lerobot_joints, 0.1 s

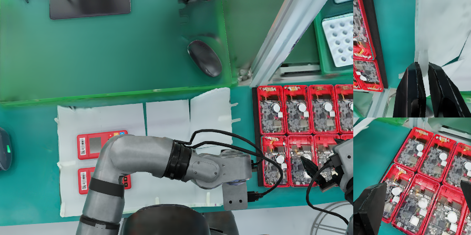R joints 20 -47 -59 -29 21 58 72, 187 -320 146, 69 30 -66, 39 -92 -1, 79. L joints -110 4 -86 -3 1 22 -75, 181 -127 104, 15 -9 -98, -1 100 -9, 9. Camera 98 -5 939, 22 -1 -97, -7 -100 0
{"right_j1.pos": 20.3, "right_j2.pos": -46.5, "right_j3.pos": -58.5, "right_j4.pos": -28.8, "right_j5.pos": 20.6, "right_j6.pos": 58.4, "right_j7.pos": 72.4, "right_grip.pos": 99, "left_j1.pos": -109.7, "left_j2.pos": 3.6, "left_j3.pos": -86.5, "left_j4.pos": -2.6, "left_j5.pos": 1.1, "left_j6.pos": 22.0, "left_j7.pos": -74.6, "left_grip.pos": 11}

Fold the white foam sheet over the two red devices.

{"right_j1.pos": 20.3, "right_j2.pos": -46.5, "right_j3.pos": -58.5, "right_j4.pos": -28.8, "right_j5.pos": 20.6, "right_j6.pos": 58.4, "right_j7.pos": 72.4, "right_grip.pos": 100, "left_j1.pos": -111.7, "left_j2.pos": 24.6, "left_j3.pos": -78.0, "left_j4.pos": -26.8, "left_j5.pos": -2.9, "left_j6.pos": 25.8, "left_j7.pos": -74.4, "left_grip.pos": 0}
